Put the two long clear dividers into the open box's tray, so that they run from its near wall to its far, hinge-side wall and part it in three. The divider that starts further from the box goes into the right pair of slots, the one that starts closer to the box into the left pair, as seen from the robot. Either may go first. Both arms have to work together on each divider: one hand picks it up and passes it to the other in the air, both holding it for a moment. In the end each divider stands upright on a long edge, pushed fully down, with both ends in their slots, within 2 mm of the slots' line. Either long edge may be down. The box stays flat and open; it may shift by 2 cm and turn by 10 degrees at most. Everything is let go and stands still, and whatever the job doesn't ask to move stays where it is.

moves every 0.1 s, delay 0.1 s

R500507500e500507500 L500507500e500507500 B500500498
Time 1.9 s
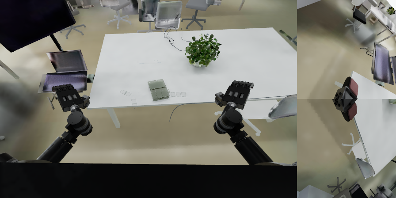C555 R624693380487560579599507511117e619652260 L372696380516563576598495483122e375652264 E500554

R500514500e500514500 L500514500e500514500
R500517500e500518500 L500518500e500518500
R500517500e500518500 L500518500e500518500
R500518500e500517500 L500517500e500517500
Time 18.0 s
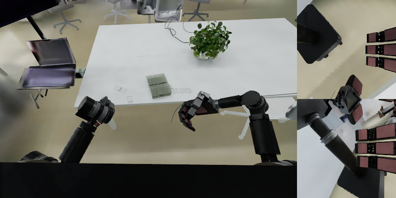C555 R546671336401487496489596475031e617650271 L431708364539560570569431521062e411650270 E500554

B521497500
B521497500
B522497500
B522497500
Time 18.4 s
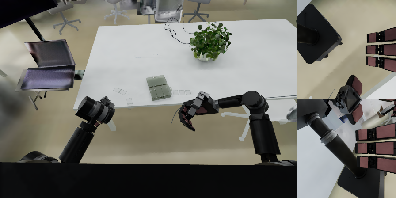C555 R543671330401487495489596475031e615650266 L428708357538560570569431522062e408650263 E500554

B522497500
B521497500
B521497500
B521497500
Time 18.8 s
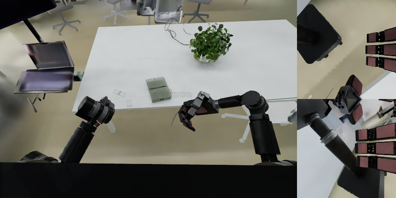C556 R541669329401487495489596475031e613647264 L426706356538560570569431522062e406647262 E500554

B521497500
B521497500
B521497500
B521497500
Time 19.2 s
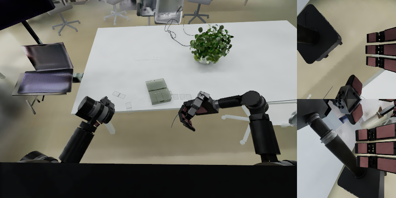C556 R539672331401487496489596475031e609651265 L424709359539560570569431521062e403651266 E500554

B521497500
B522497500
B522497500
B522497500
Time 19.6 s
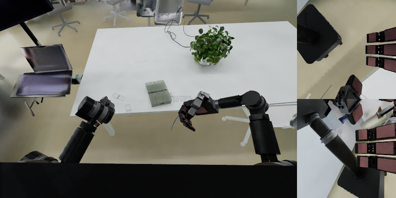C555 R545672332401487496489596475031e616650267 L430709361539560570569431521062e409650267 E500554

B522497500
B521497500
B521497500
B521497500
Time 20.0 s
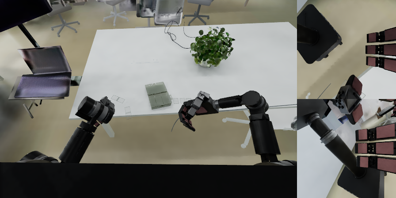C555 R545668332401487495489596475031e617647267 L430705358538560571569431522062e411647265 E500554

B521497500
B521497500
B521497500
B521497500
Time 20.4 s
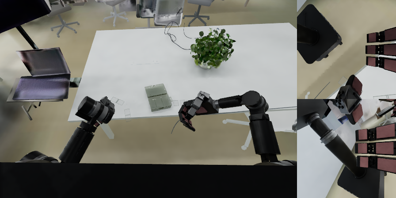C555 R544667333401487495489596475031e616646268 L429704360538560570569431522062e409646266 E500554

B521497500
B521497500
B521497500
B521497500
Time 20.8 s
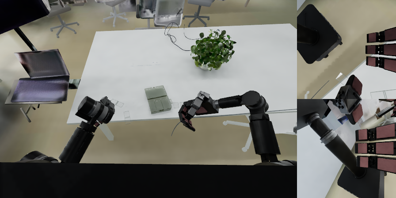C555 R542666333401487494489596475031e614645269 L426703359537560571569431523062e407645265 E500554

B522497500
B522497500
B522497500
B522497500
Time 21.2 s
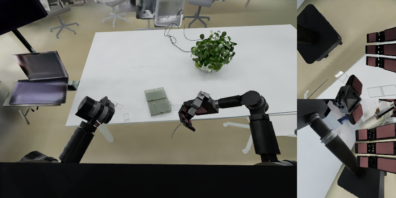C555 R543669330401487496489596475031e613647265 L428706358539560570569431521062e407648265 E500554

B521497500
B521497500
B521497500
B521497500
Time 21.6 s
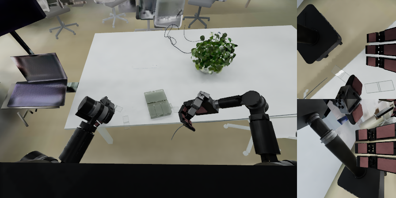C556 R541670330401487496489596475031e613648265 L427707358538560570569431522062e406648264 E500554

B521497500
B521497500
B521497500
B521497500
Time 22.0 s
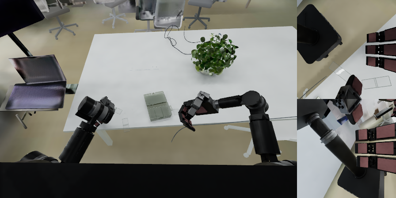C556 R545673330401487496489596475031e615651265 L430709359539560570569431521062e409651265 E500554

B521497500
B522497500
B522497500
B522497500
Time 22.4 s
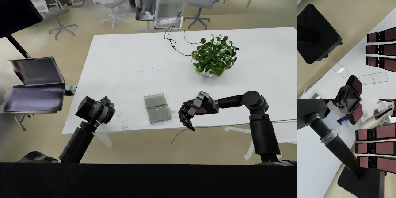C555 R546669334401487495489596475031e617648270 L431706361538560570569431522062e411648268 E500554

B521497500
B521497500
B521497500
B521497500
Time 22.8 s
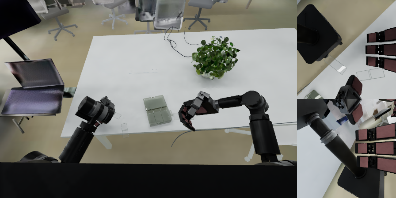C555 R545670333401487495489596475031e617648268 L430707360538560570569431522062e410648266 E500554

B521497500
B521497500
B521497500
B521497500
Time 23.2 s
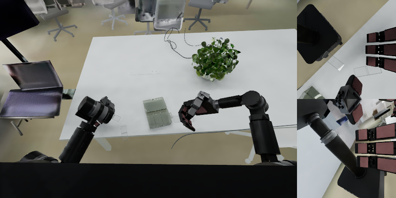C555 R545669334401487495489596475031e616648270 L430706362538560570569431522062e410648268 E500554

B522497500
B522497500
B522497500
B521497500
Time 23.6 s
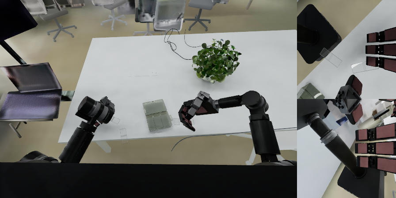C555 R545669333401487496489596475031e616648268 L430706362539560570569431521062e409648268 E500554

B521497500
B521497500
B521497500
B521497500
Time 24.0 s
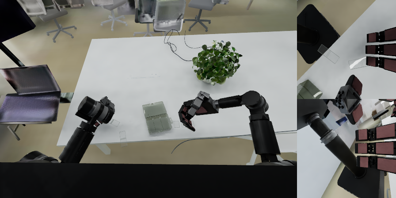C555 R546665332401487495489596475031e618644268 L431702359538560570569431522062e411644265 E500554

B521497500
B521497500
B522497500
B522497500
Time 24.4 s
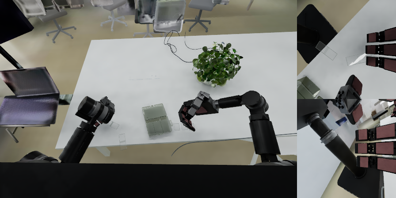C555 R546663333401487495489596475031e618642269 L431700361538560570569431522062e411642267 E500554

B522497500
B521497500
B521497500
B521497500
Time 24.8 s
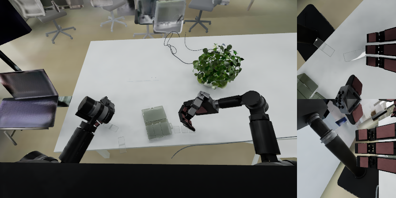C555 R544669332401487496489596475031e615648268 L429706361538560570569431522062e409648267 E500554

B521497500
B521497500
B521497500
B521497500
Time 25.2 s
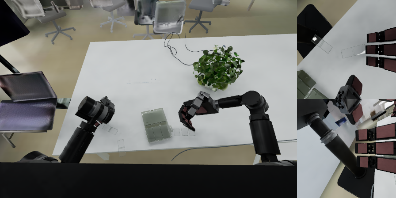C555 R545669331401487495489596475031e617648267 L430706359538560570569431522062e410648265 E500554

B521497500
B521497500
B522497500
B517497500
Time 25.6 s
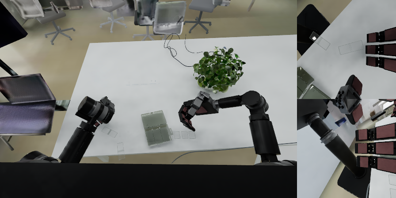C555 R548672335401487494489596475031e620650271 L433708362537560571569431522062e413650268 E500554

B512497500
B507498500
hold
hold
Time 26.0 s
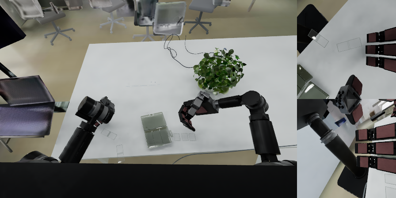C556 R542671328401487495489596475031e614649264 L427707356538560570569431522062e407649262 E500554

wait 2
L502505496
L504508492
L505509490
L505510490
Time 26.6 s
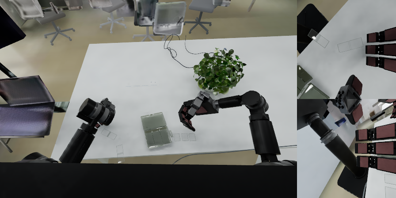C556 R542671328401487495489596475031e614649264 L428710354538560571569431522062e407650260 E500554

L503508492
L503508493
L505509492
L505509490
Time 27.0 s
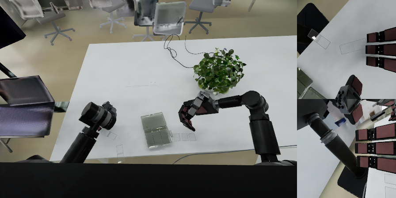C556 R542671328401487495489596475031e614649264 L430713350538560571569431522062e408651257 E500554

L505509490
L504508492
L504508492
L504509491e497502498
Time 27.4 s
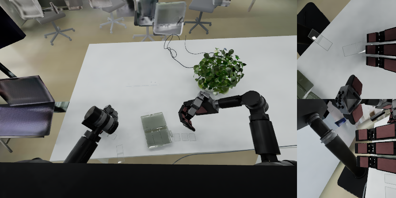C556 R542671328401487495489596475031e614649264 L432717346538560571569431522062e409651254 E500554

L504510491e497502498
L504509491
L504507492
L502509496
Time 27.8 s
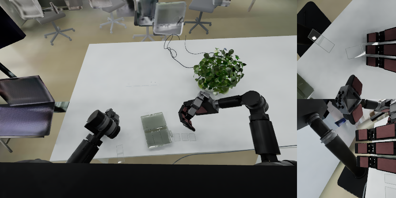C556 R542671328401487495489596475031e614649264 L434720342538560570569431522062e408652253 E500554

L500512499
L497507497
L494502494
L492501491499503500500
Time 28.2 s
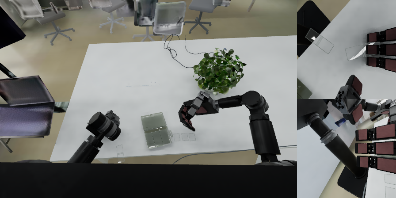C556 R542671328401487495489596475031e614649264 L433723341538560571569431522062e407653251 E500554

L492501489499507500500
L492502488500508500500
L492501488500508500500
L493501491500506500500
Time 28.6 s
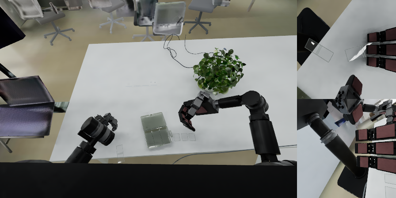C556 R542671328401487495489596475031e614649264 L430723337545560566571431515062e401655245 E500554

L493501491500506500500
L492501489500507500500
L491502489500508500500
L491501488500508500500
